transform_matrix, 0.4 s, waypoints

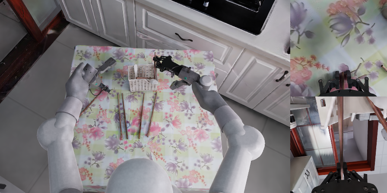R 670 -41 240, 51 86 1, -86 50 10, 5. L 618 236 12, 21 -15 -97, -59 -81 0, 16. Camera 39 1 1243, 40 0 -92, 2 -100 1
right matrix: -0.082 -0.858 0.507 0.670 0.058 0.503 0.862 -0.041 -0.995 0.100 0.008 0.240; gripper: 0.005
left matrix: 0.781 -0.588 0.211 0.618 -0.568 -0.809 -0.150 0.236 0.259 -0.003 -0.966 0.012; gripper: 0.016

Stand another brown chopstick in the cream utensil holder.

right matrix: -0.077 -0.860 0.505 0.670 0.060 0.502 0.863 -0.041 -0.995 0.096 0.013 0.240; gripper: 0.023
left matrix: 0.781 -0.587 0.211 0.618 -0.569 -0.809 -0.148 0.236 0.258 -0.004 -0.966 0.012; gripper: 0.000
